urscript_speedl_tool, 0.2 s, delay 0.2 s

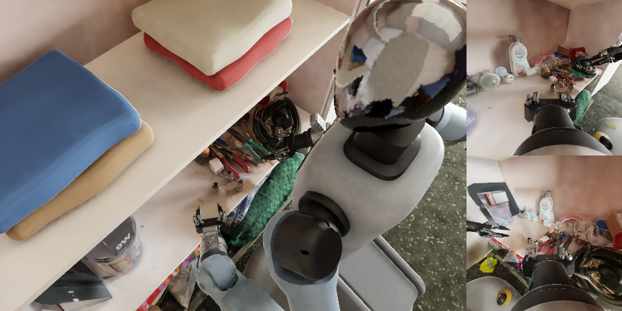R 108 980 680, -82 56 11, 14 1 99, 60. L -81 1031 492, -13 47 87, 99 0 15, 59. Camera 1124, 0 83 56, 100 0 0

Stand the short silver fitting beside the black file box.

speedl(in_tool([-0.073, -0.112, 0.059, 0.27, 0.22, -0.17]), a=5) # right
rq_move(138) # right
speedl(in_tool([-0.008, 0.025, 0.037, -0.08, 0.03, 0.04]), a=5) # left
rq_move(137) # left
